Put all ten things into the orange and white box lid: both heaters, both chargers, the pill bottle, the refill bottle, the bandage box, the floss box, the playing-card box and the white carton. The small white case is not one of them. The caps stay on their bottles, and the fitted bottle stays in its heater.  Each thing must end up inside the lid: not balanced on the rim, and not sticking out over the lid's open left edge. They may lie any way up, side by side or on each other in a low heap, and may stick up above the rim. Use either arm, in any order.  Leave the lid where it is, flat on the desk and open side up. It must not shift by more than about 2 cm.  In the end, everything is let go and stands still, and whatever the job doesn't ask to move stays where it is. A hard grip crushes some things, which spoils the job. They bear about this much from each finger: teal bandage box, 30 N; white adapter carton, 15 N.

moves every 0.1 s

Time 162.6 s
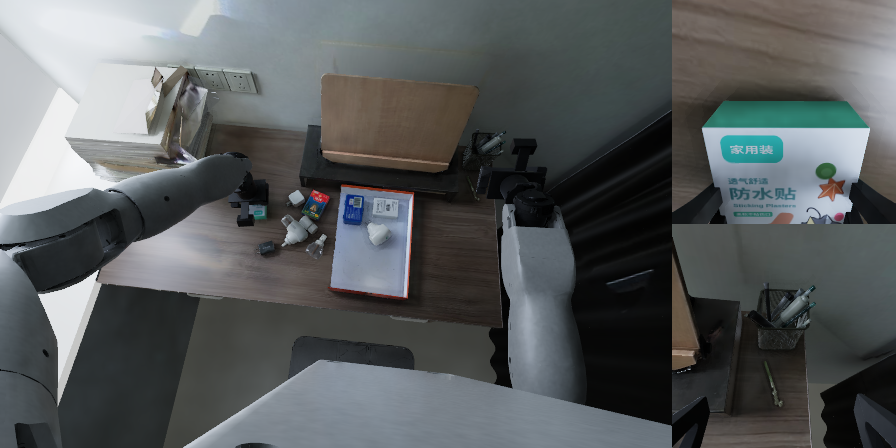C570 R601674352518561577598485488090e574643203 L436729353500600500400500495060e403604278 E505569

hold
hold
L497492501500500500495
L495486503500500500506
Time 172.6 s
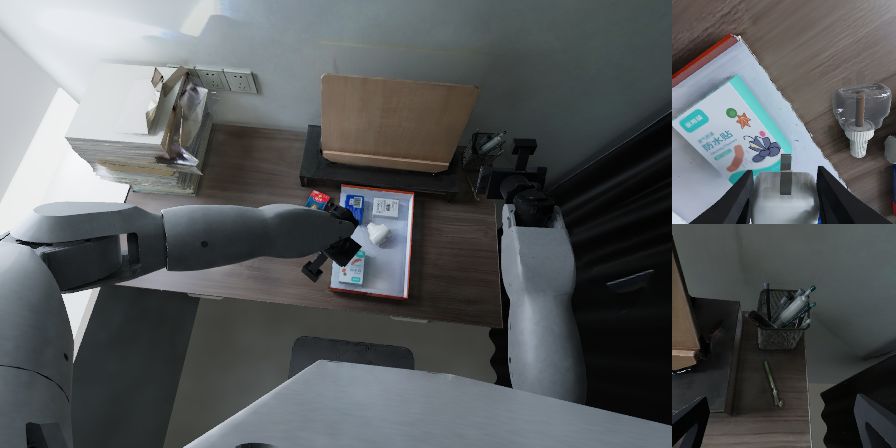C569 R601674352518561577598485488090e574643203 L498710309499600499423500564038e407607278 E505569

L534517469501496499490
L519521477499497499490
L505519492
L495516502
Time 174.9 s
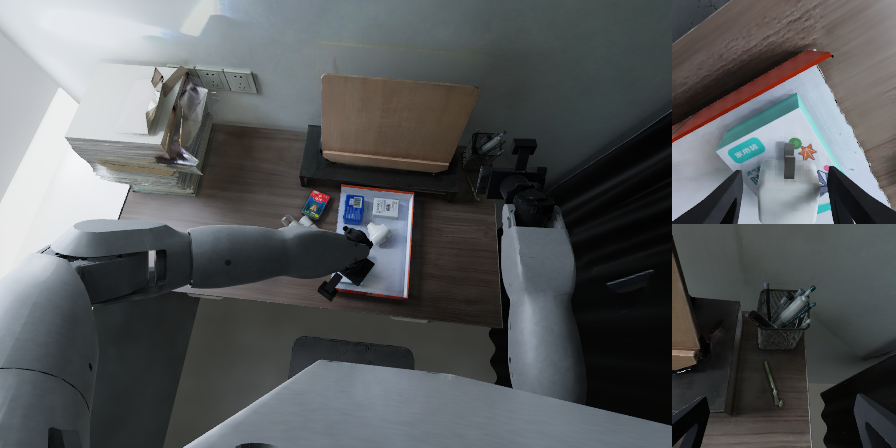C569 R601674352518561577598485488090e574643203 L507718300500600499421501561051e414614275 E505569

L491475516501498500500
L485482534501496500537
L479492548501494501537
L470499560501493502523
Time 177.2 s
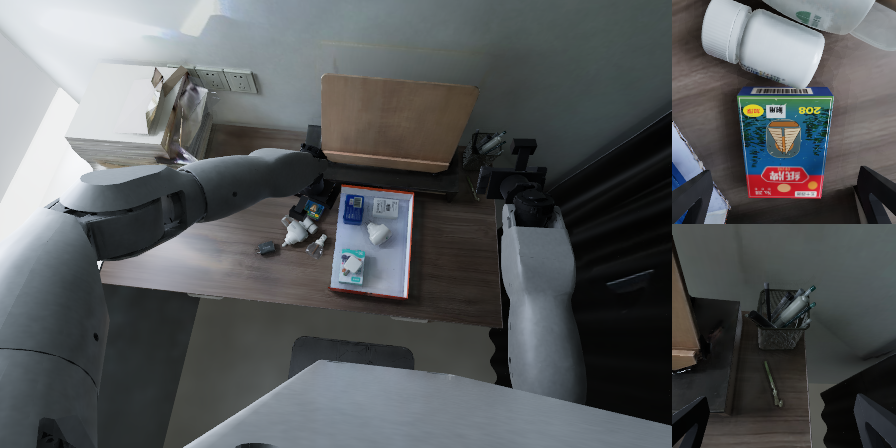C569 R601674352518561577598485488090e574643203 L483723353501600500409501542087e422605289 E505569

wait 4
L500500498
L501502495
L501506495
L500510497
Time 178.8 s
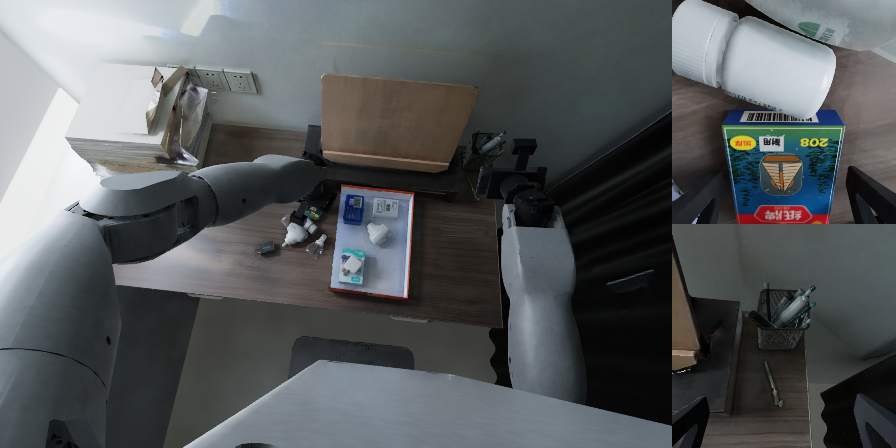C569 R601674352518561577598485488090e574643203 L482729353500600500409500542065e426608289 E505569

L501500500500500499460
L500499500500500500460e500502497
L500499500500500500460
L500501497500500500460
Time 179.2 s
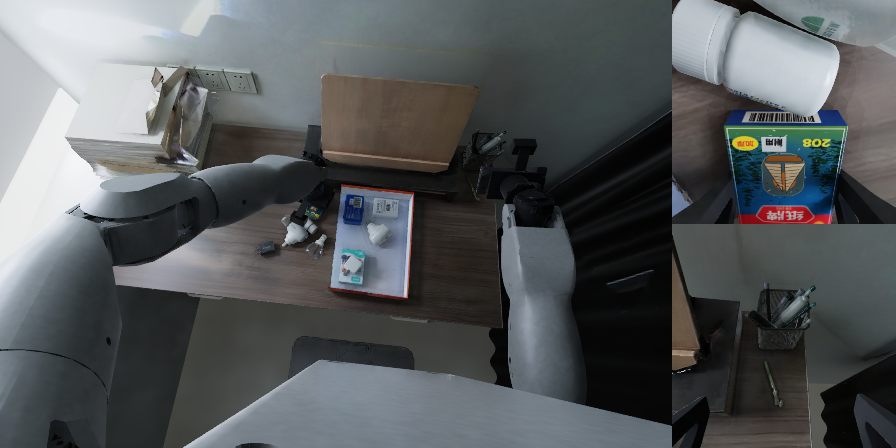C569 R601674352518561577598485488090e574643203 L483729353501600501409500542056e426608288 E505569

hold
L497493501
L494486502
L496474503
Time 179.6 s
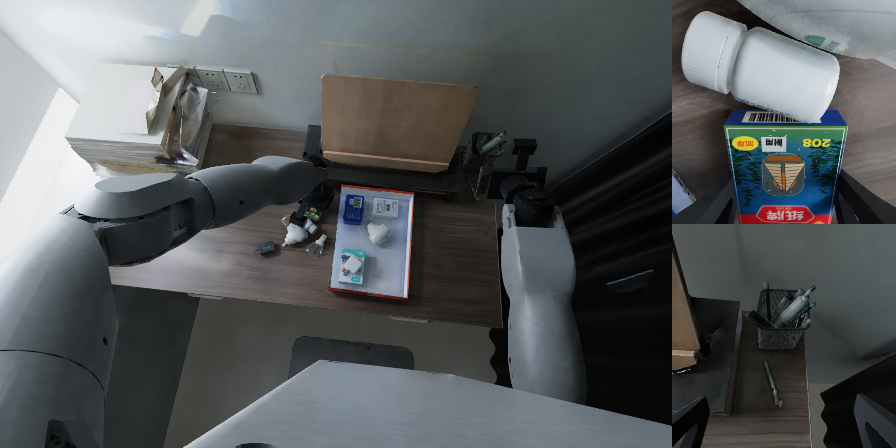C569 R601674352518561577598485488090e574643203 L483728352501600500410500543056e424608288 E505569

L497464503
L521457504500493500490
L543455502501487499490
L571473492501484498490e527505507
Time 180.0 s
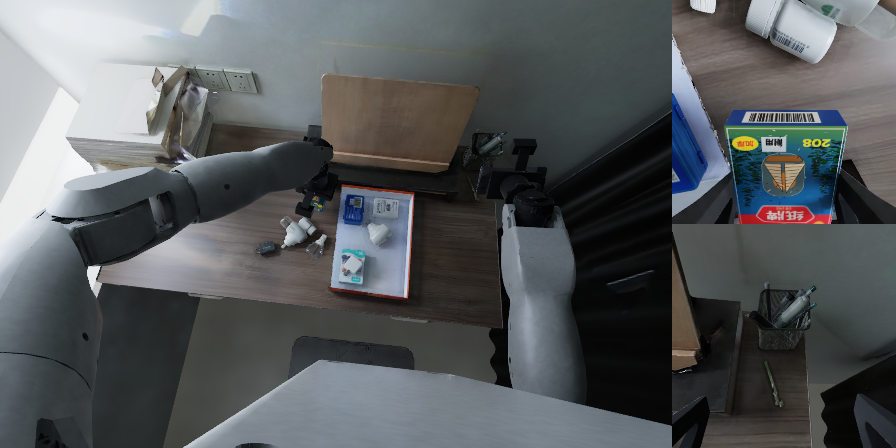C569 R601674352518561577598485488090e574643203 L485714354497600501405497532056e419605288 E505569

L589492481500483497490e547513507
L572510482499489498490
L551517490500493498490
L519517500500496500490
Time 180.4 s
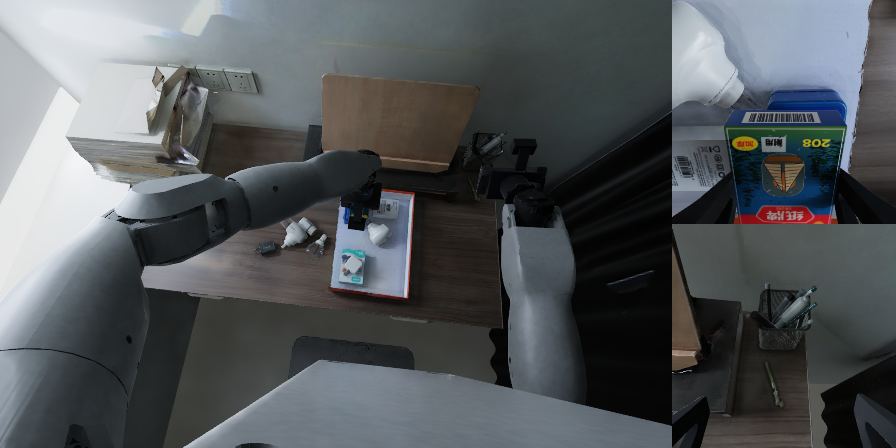C569 R601674352519561577598485488090e574643203 L516716345502600499401502515056e437611289 E505569

L495516506
L491509506
L495503504
L498499503
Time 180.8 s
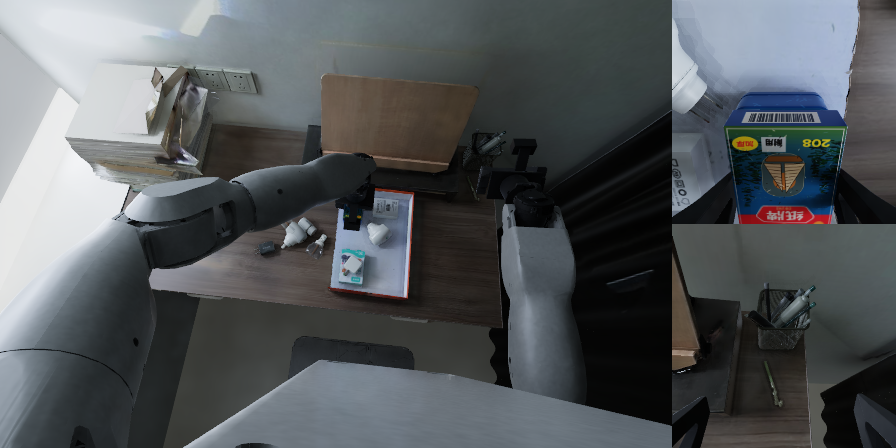C569 R601674352518561577598485488090e574643203 L511721347499600500401499512056e439613288 E505569

L502497502e499495504
L501497503e499495504
L501496503
L502496503
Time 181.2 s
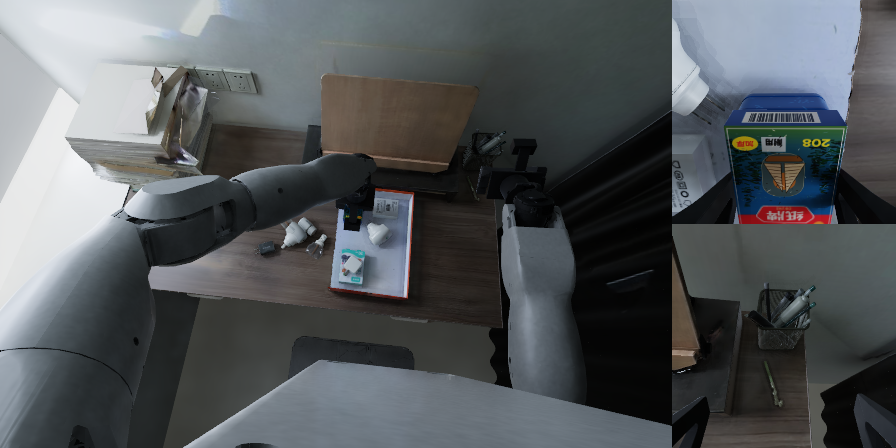C569 R601674352518561577598485488090e574643203 L512721347500600500401500512056e439612289 E505569

L502497502
L501497502
L502497501
L501498501
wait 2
L501498500500500499515
L500498500500500499515
L498498501501499500514
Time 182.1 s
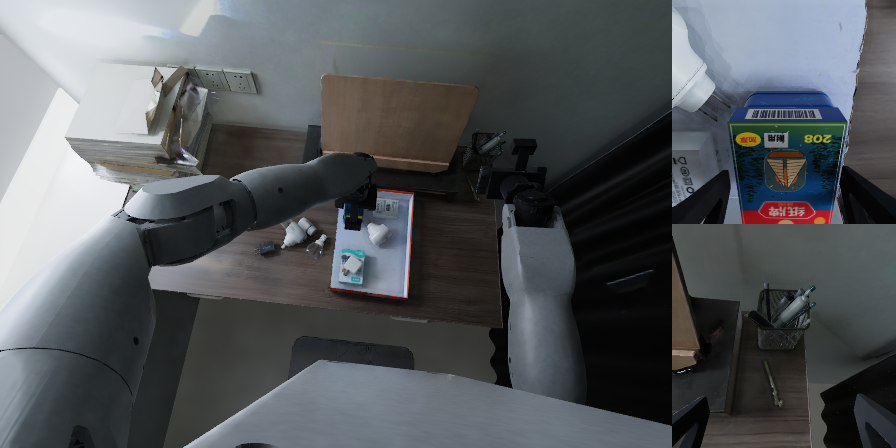C569 R601674352518561577598485488090e574643203 L512721347500600500401501512067e439612289 E505569

L498497500
L495493501500501500500
L491488502
L478476500500508500500
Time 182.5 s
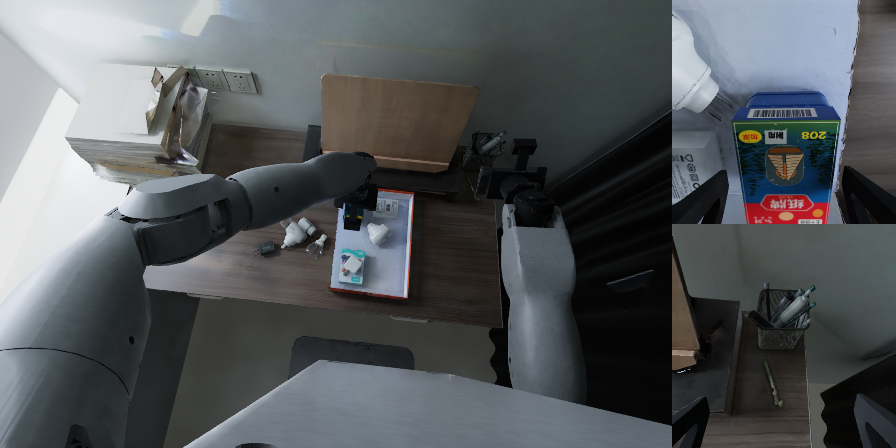C569 R601674352518561577598485488090e574643203 L512718346501600499401501516069e435610289 E505569

L468466496501514500500
L453474493501522501500
L443489488501526501500
L438498485501527502500
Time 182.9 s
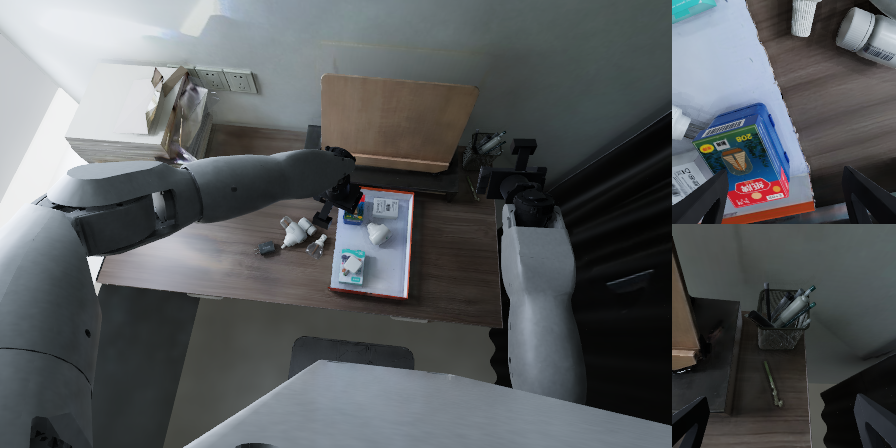C569 R601674352518561577598485488090e574643203 L497710342502600500412502547069e418602290 E505569

L438499484500527502500
L452501489500521501500
L466500499502514500500
L486504503502506499500e493501493
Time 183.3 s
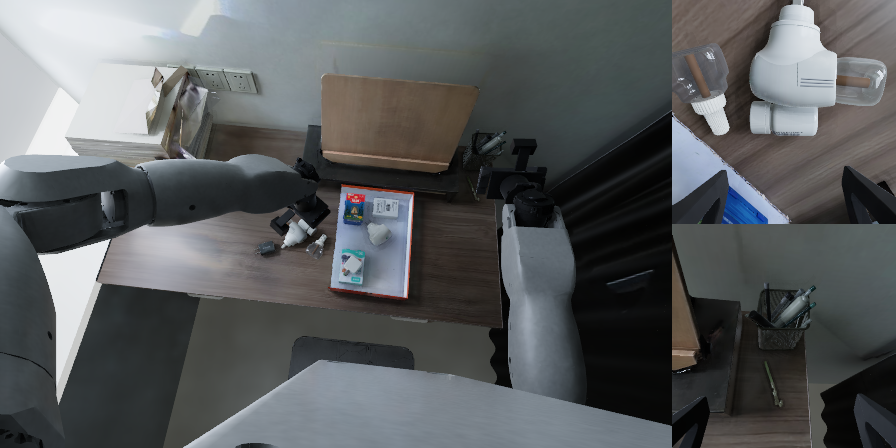C569 R601674352518561577598485488090e574643203 L478712338500600500428500569069e406595289 E505569

L498508503e501510492
L502509496
L499508490
L499503494
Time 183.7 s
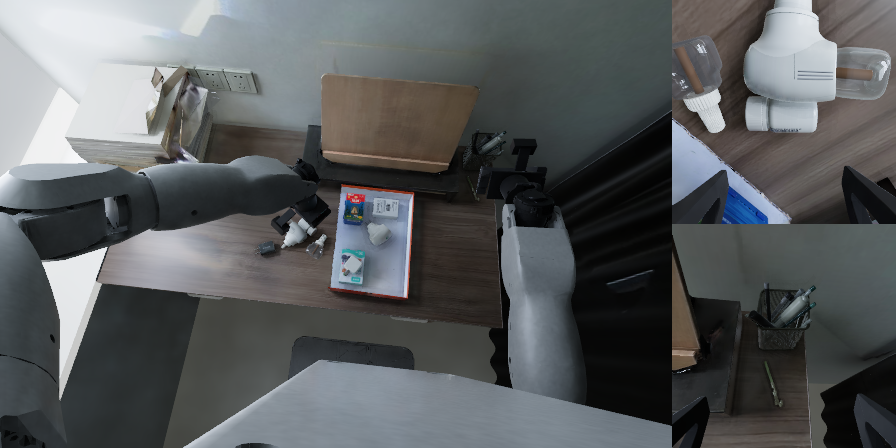C569 R601674352518561577598485488090e574643203 L479714338501600500428500570069e406597287 E505569

hold
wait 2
L500501497500501501500
L501503494
L502508493
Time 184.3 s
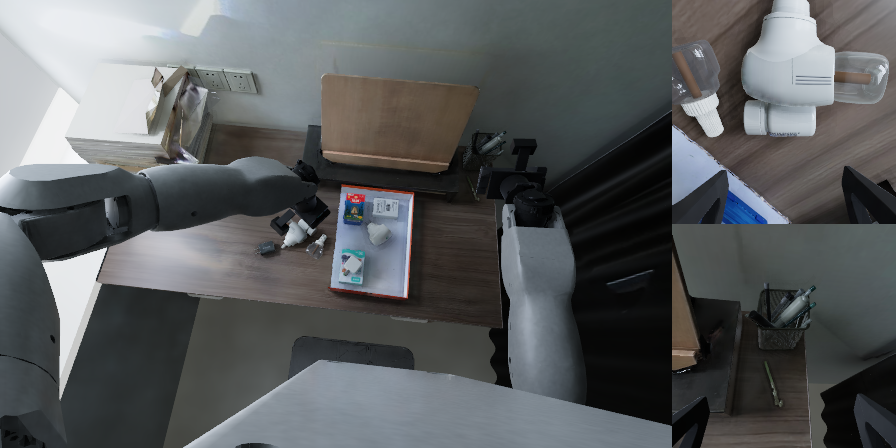C569 R601674352518561577598485488090e574643203 L479715338500600501429500570069e406598287 E505569

L502513493
L504516494e508513493
L502519497e509514492
L500522494
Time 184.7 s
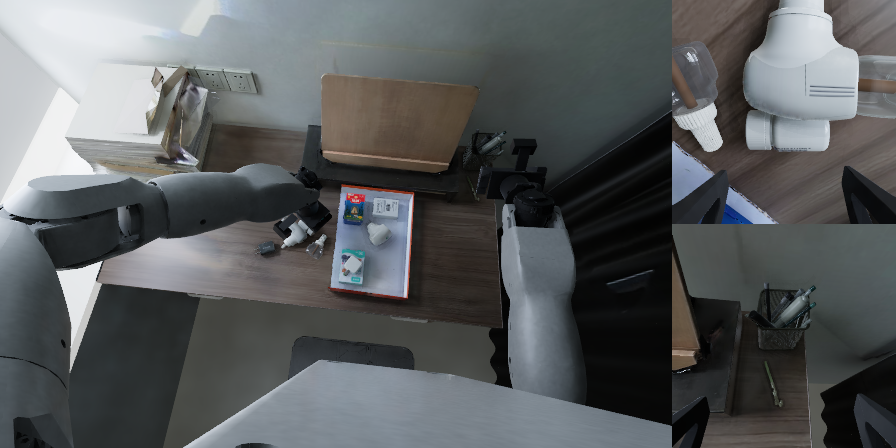C569 R601674352518561577598485488090e574643203 L480719337501600501429500570069e408601285 E505569

L500521495
L500518498
L500516500
L499511500e506509494
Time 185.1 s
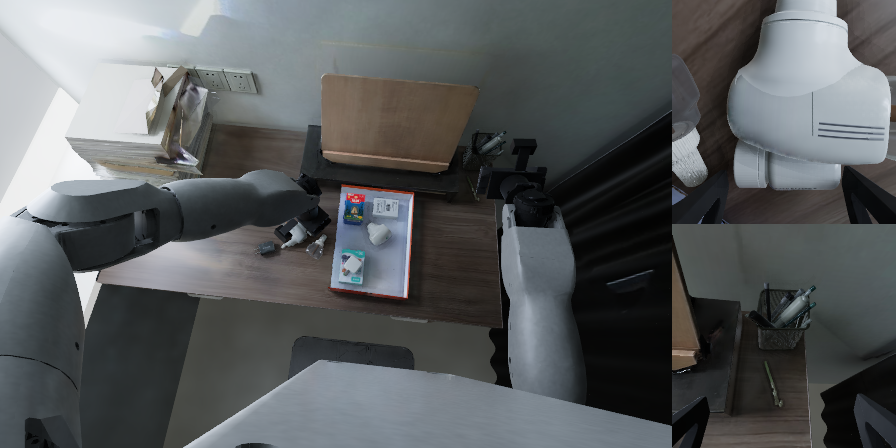C569 R601674352518561577598485488090e574643203 L479727337500600501429499570069e412604285 E505569

L499507499e503508493
L498505495
L498503496
L499501498
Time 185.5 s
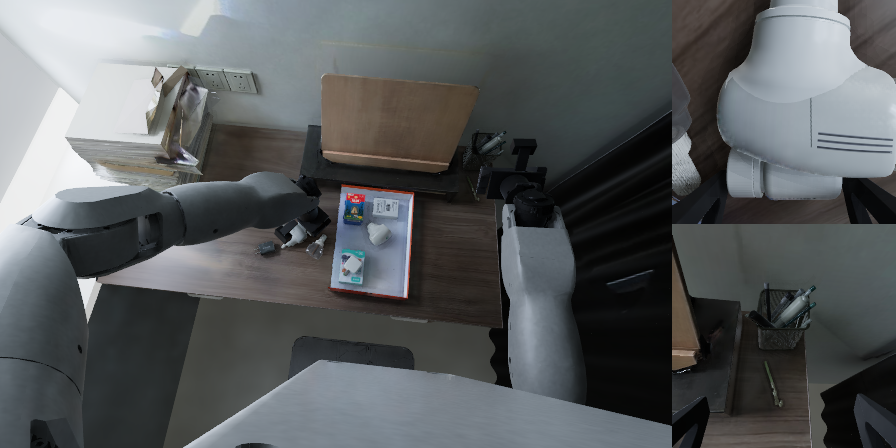C569 R601674352518561577598485488090e574643203 L479729337501600501429500570069e413606283 E505569

L499501498
L500501498499500500460
L500501498499500500460
L500500499500501500460
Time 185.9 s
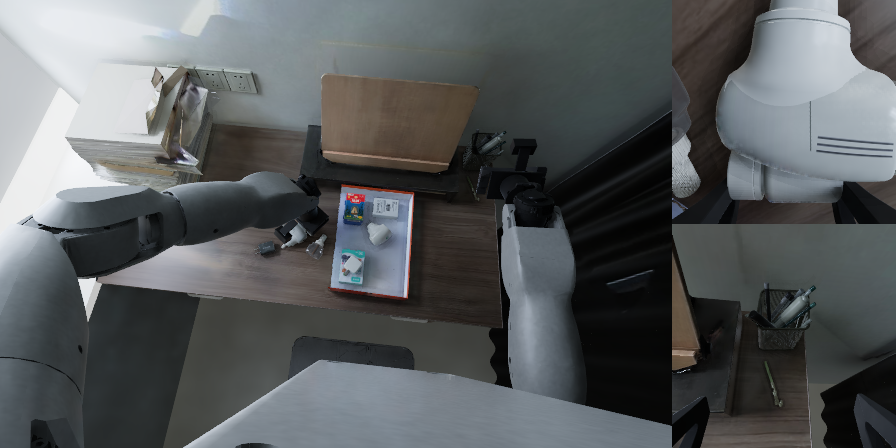C569 R601674352518561577598485488090e574643203 L479729337501600500429500570053e413606283 E505569

L500500499500501500460e500503496
L500500499500500500460e500503496
L499502496499499500460
hold
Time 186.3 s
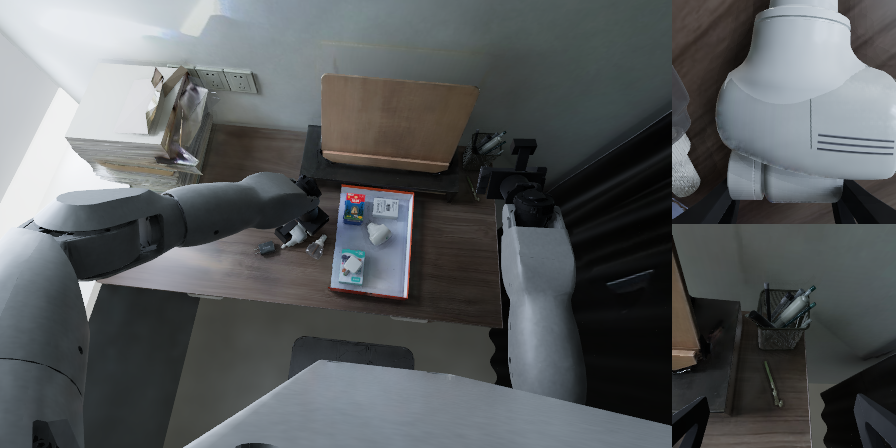C569 R601674352518561577598485488090e574643203 L479729337500600501429500570053e413607283 E505569

hold
hold
L497493500
L495486502
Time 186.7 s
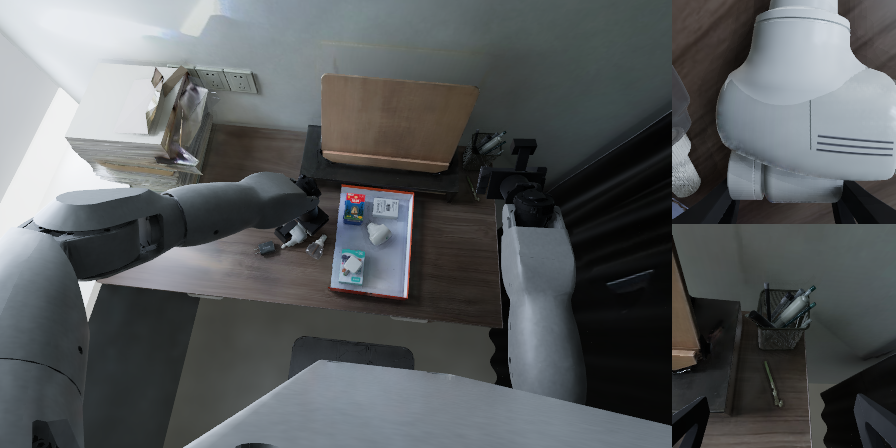C569 R601674352518561577598485488090e574643203 L479728336501600500429500570053e412606282 E505569

L495474503
L495463506
L503453504501498500490
L509448504502496500490
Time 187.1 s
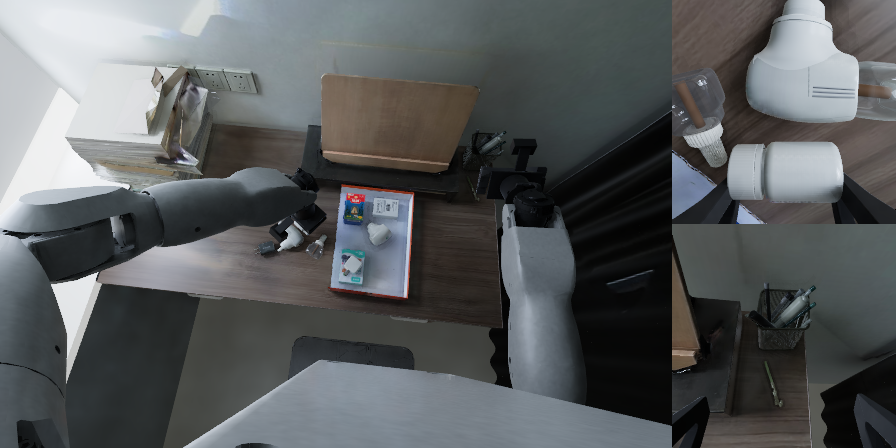C569 R601674352518561577598485488090e574643203 L478716334499600499427500569053e406604281 E505569

L528466487502492499490e494494500
L541485475501488499490
L554497463500486498490
L559501454499486497490
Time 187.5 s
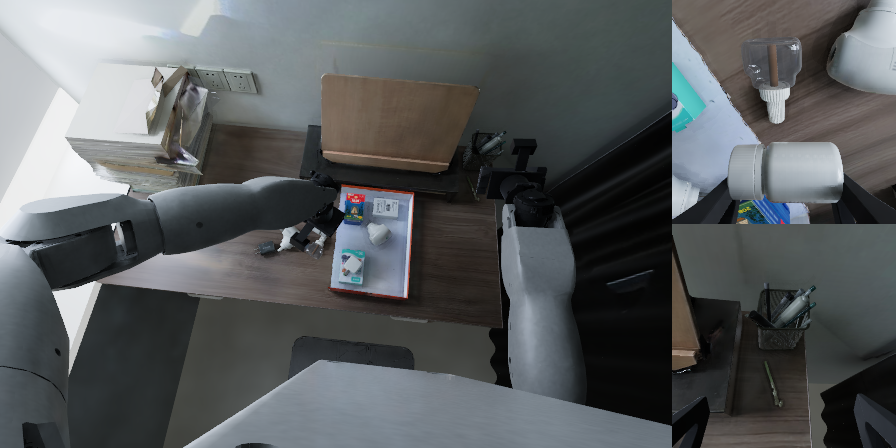C569 R601674352518561577598485488090e574643203 L491710326499600501416498554053e408607279 E505569

L558500454499485498490e524517498
L554498459499484499490e526514501
L554493468501485499490
L558490473502484498490
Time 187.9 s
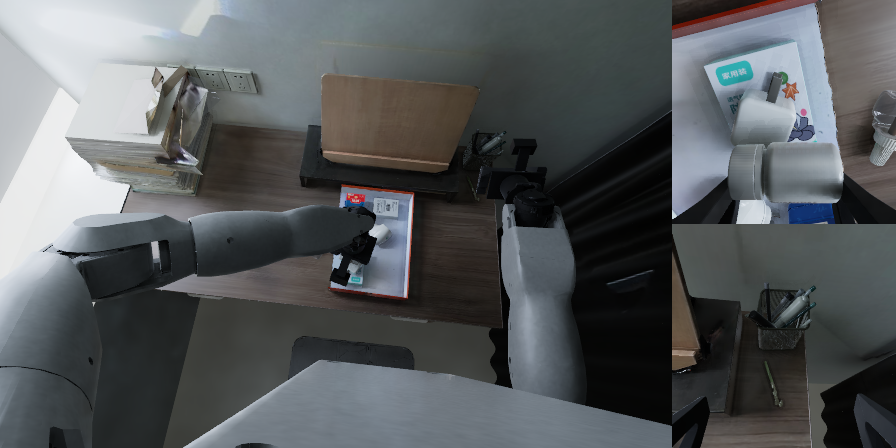C569 R601674352518561577598485488090e574643203 L511711309498600500406498533053e418615276 E505569

L558500464500485498490
L556509458499485498490
L544519465499489499490
L531524477500492499490
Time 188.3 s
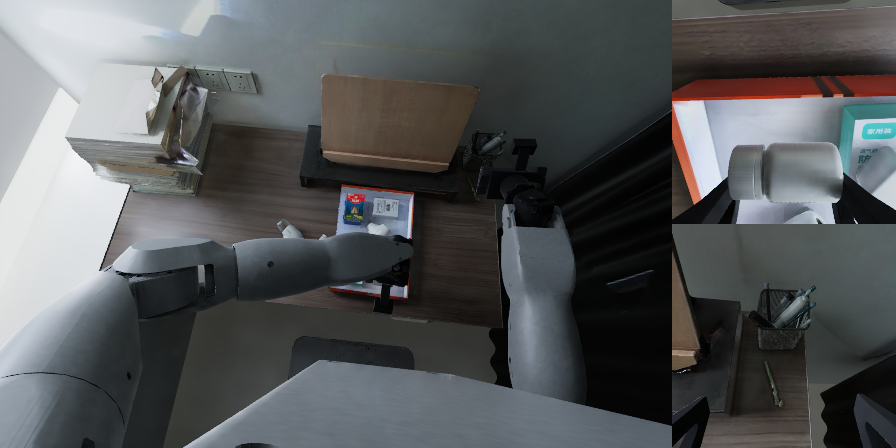C569 R601674352518561577598485488090e574643203 L531716293501600499401501516053e431625270 E505569

L514524492501496500490
L502522503
L498517507
L498513507
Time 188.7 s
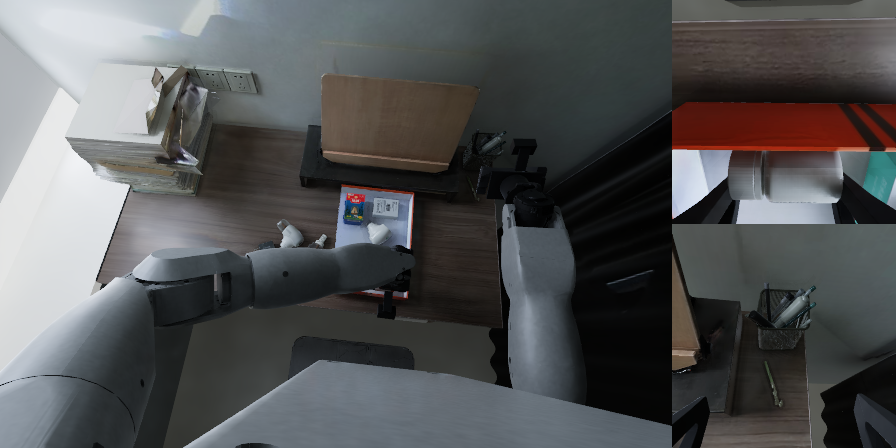C569 R601674352518561577598485488090e574643203 L531725292500600500401500513053e435627267 E505569

L499506506
L500502504
L500499504
L501497504
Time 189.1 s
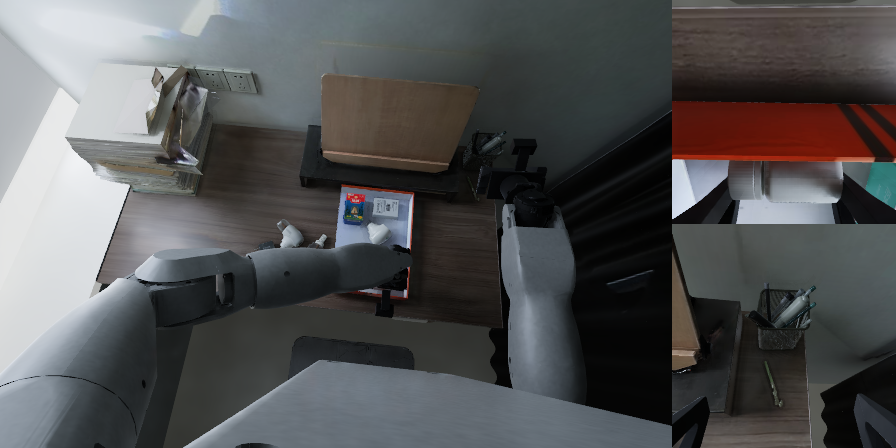C569 R601674352518561577598485488090e574643203 L530728294500600500401500513053e436628267 E505569

L501496504
L501496504
L501497503
L500498502
L500498502
L500498501
hold
L500499501499499500516
L500499501499499500516
L500497501500499500514
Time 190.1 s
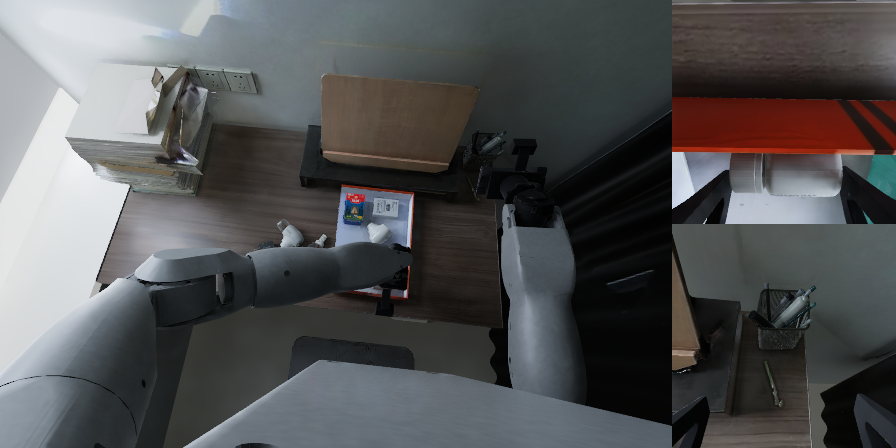C569 R601674352518561577598485488090e574643203 L531728294500600500401500512065e436628267 E505569

L500496499
L497492501
L496488503
L492477504500498500500
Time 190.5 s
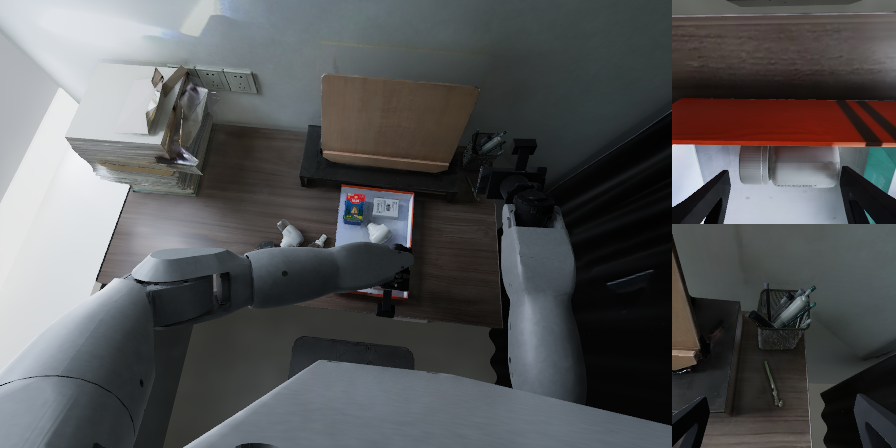C569 R601674352518561577598485488090e574643203 L530724293500600500401500513066e434627267 E505569

L490468505500496500500
L479467509500486499500
L468471512500477500500
L453486513500470501500
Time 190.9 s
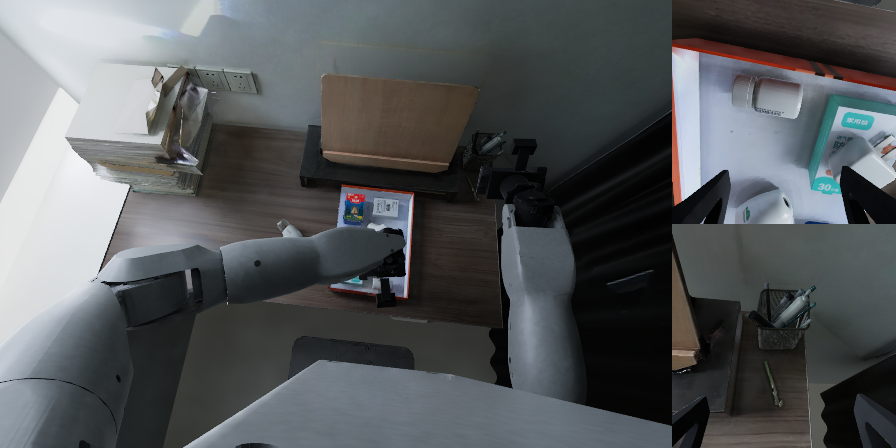C569 R601674352518561577598485488090e574643203 L524710299502600501401502489066e424624266 E505569

L445500508499466501500
L441507505498465501500
L441506505498465501500
L442504509499465501500
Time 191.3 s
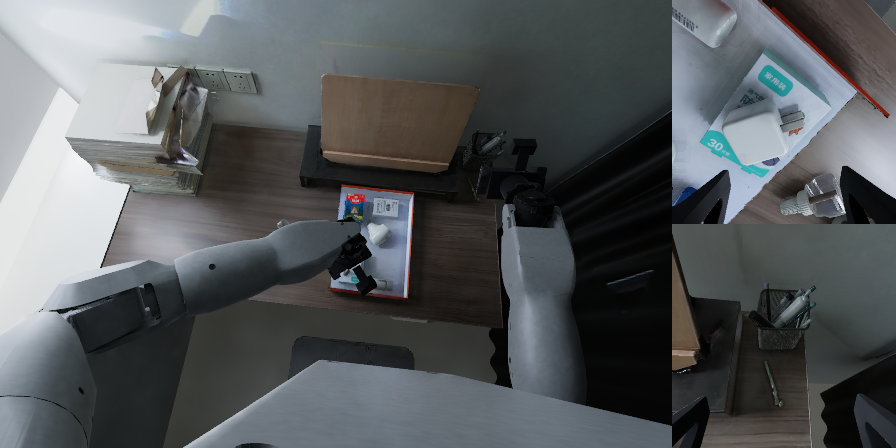C569 R601674352518561577598485488090e574643203 L502712304501600501418501443066e410623257 E505569

L444502511499465501500
L443503509499465501500
L442503508499465501500
L442503507499466501500
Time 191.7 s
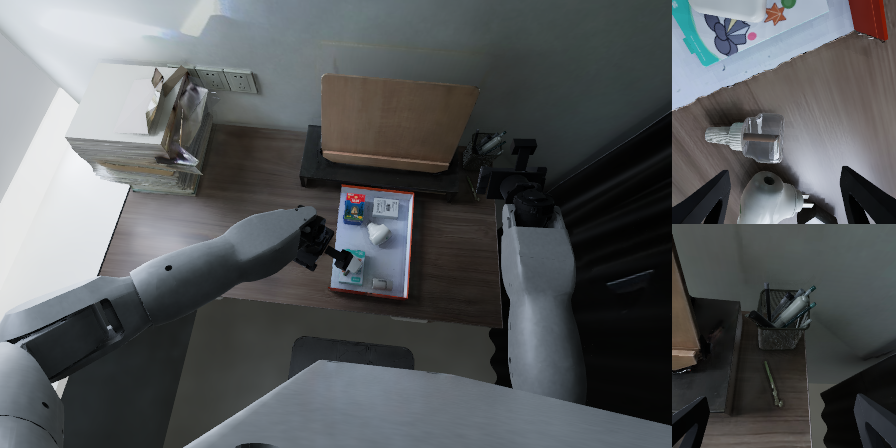C569 R601674352518561577598485488090e574643203 L481711311501600501456501410066e400620248 E505569

L443504508499466501500
L444504508499465501500
L445504506498465500500
L447510505498467501500e496504470
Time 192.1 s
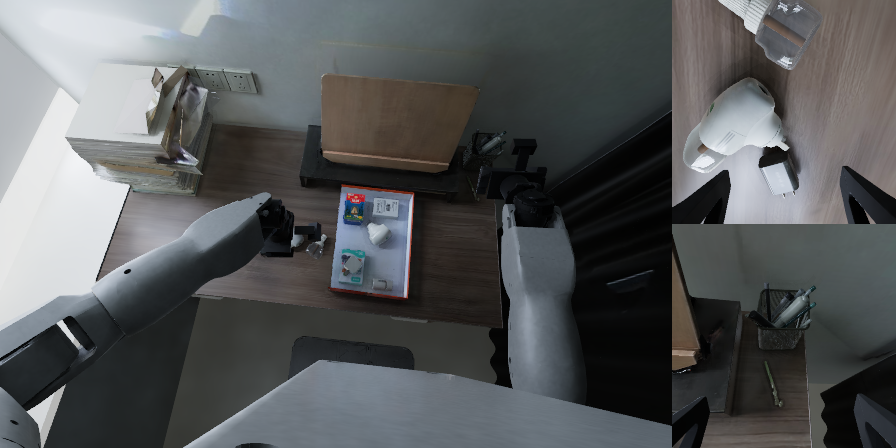C569 R601674352518561577598485488090e574643203 L461710318501600502504501400066e395619240 E505569

L449515503498470501500e504509470
L467524498498479501500
L486528492498488499500
L500525491498495499500
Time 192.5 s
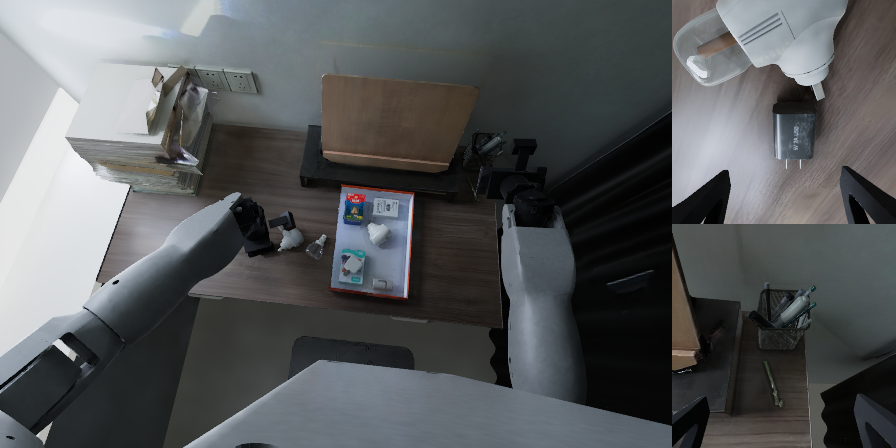C569 R601674352518561577598485488090e574643203 L447719319499600501530501405066e397623233 E505569

L503519494
L502511499
L501505502e510506495
L500501502e508505495
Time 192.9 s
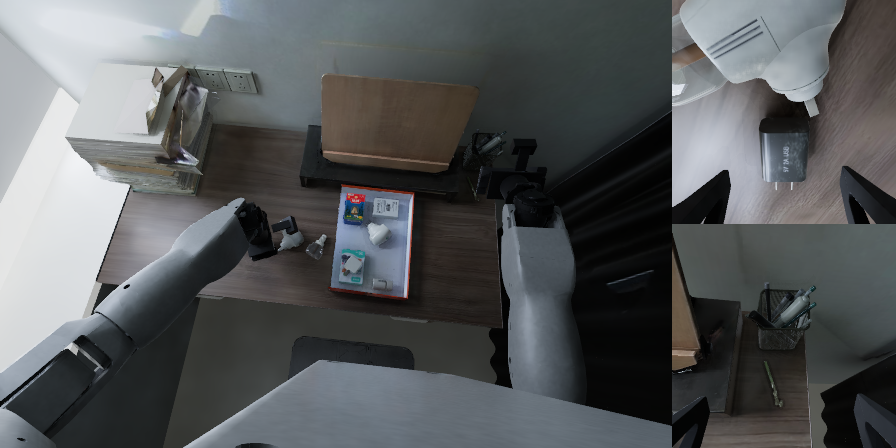C569 R601674352518561577598485488090e574643203 L448722320499600501531501405066e400625231 E505569

hold
L502502495
L501502495
L500501497
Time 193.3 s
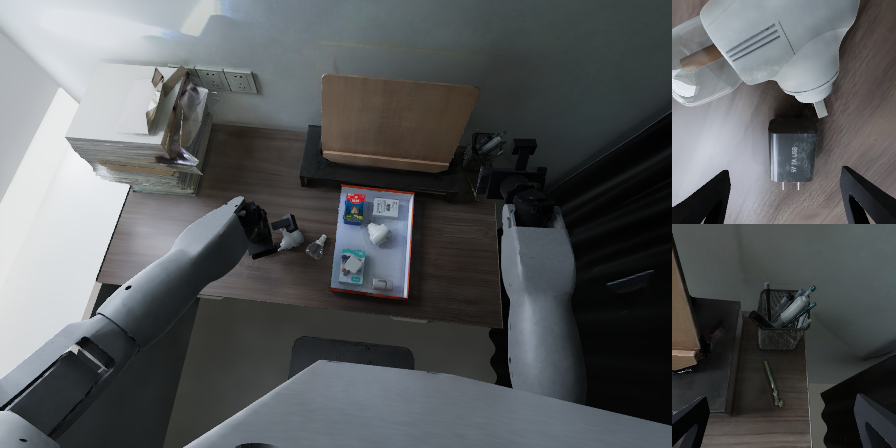C569 R601674352518561577598485488090e574643203 L448722320500600501531501405066e401626231 E505569

hold
hold
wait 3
L503500498
L505502495
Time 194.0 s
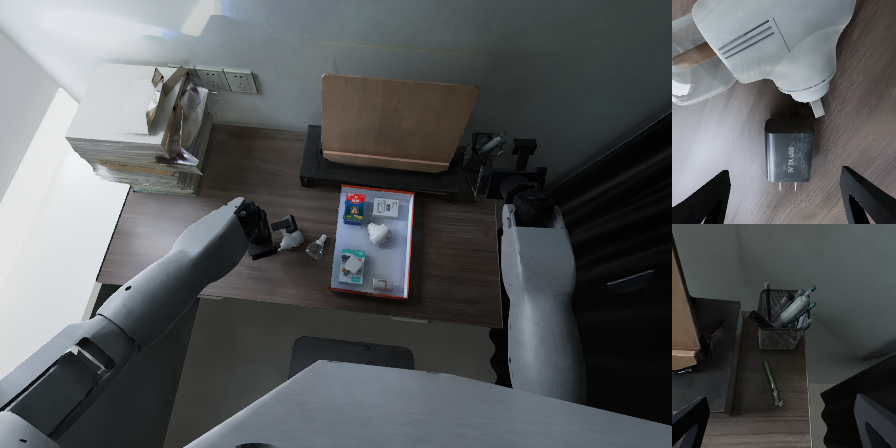C569 R601674352518561577598485488090e574643203 L448723319500600501531501405066e401626230 E505569

L505507495
L505511496
L503512499
L501512501e514508495
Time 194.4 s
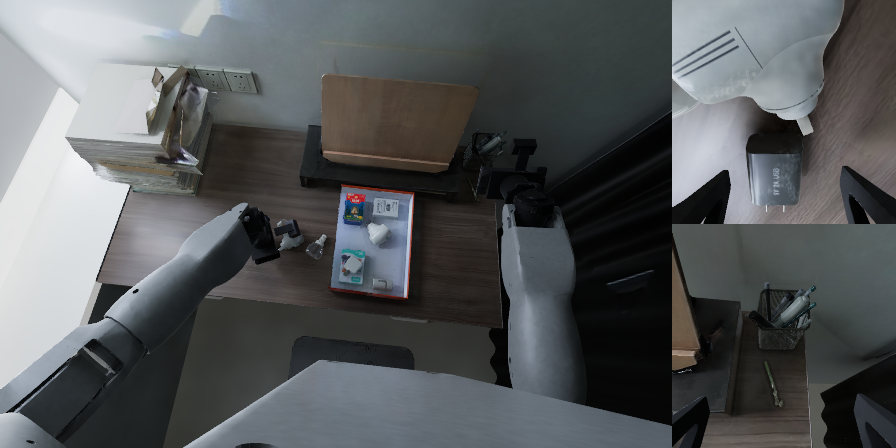C569 R601674352518561577598485488090e574643203 L449726317500600500531500405066e403627230 E505569

L499508502e513507495
L501506501
L501503500
hold
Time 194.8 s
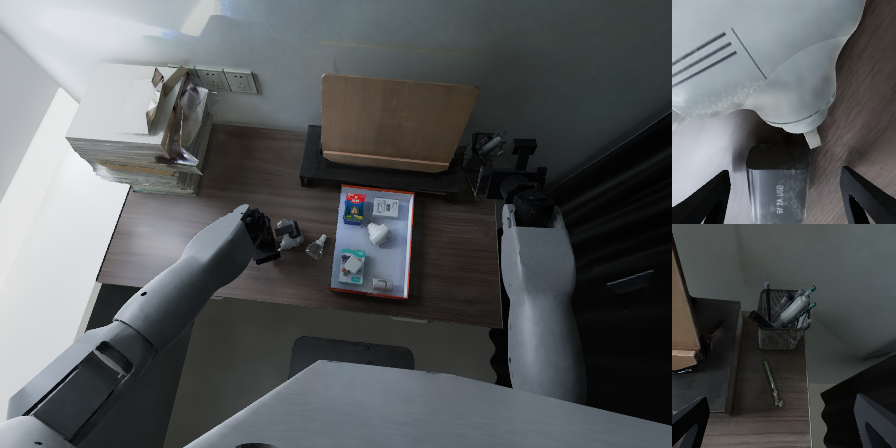C569 R601674352518561577598485488090e574643203 L449730318500600500531500405066e407630229 E505569

L499499501500500500460
L500498502500500500460
L499498502500500500460e505502497
L500498501500500500469e505502496
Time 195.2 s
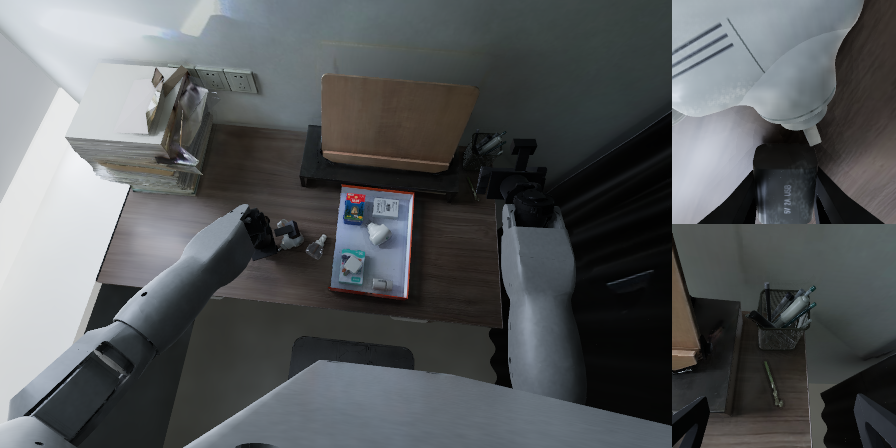C569 R601674352518561577598485488090e574643203 L448729318500600500531500405032e407630228 E505569

L502500500500500500469
L501500499500500500469
hold
L499498501
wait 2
L498493501
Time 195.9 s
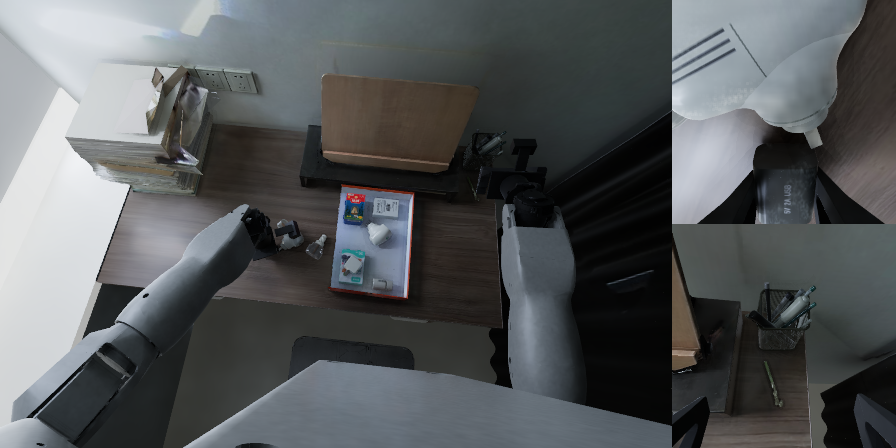C569 R601674352518561577598485488090e574643203 L449730318500600500531500405032e408630228 E505569

L495487502
L496475502500501500490
L496464504
L510454510501509500490
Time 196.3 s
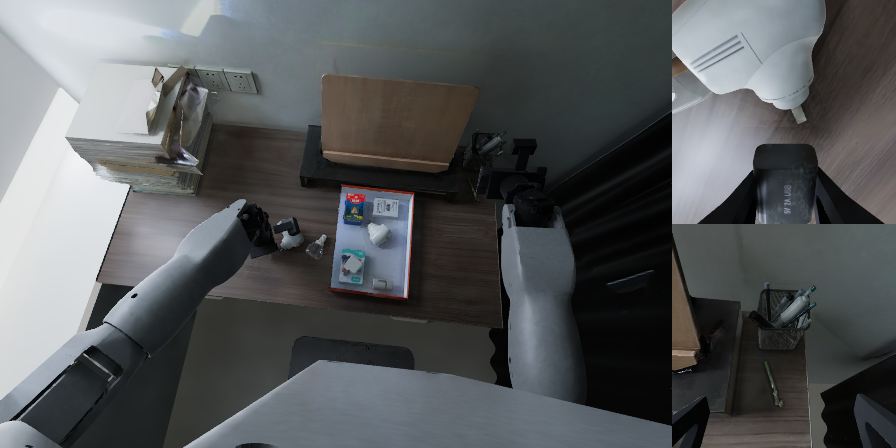C569 R601674352518561577598485488090e574643203 L450722317501600499530499405032e404628227 E505569

L525449515501516500490e489490516
L548465522502524500490e509499529
L567483528503528499490
L574493526502530498490
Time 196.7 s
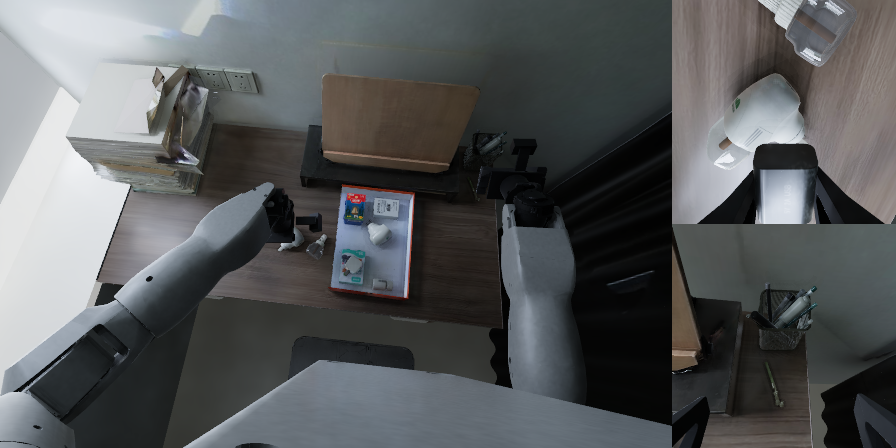C569 R601674352518561577598485488090e574643203 L468711322500600500495500400032e406627238 E505569

L548494520501518499490
L542493524502518500490
L548493529502525500490
L562494532501530500490
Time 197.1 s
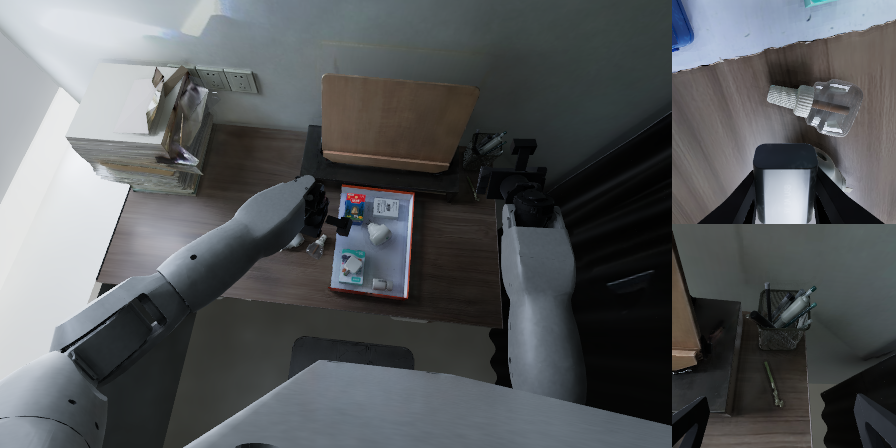C569 R601674352518561577598485488090e574643203 L483712327498600499468499405032e415629249 E505569

L573490532501530498490
L575489532502530498490
L570491531502530499490
L569492530501530500490
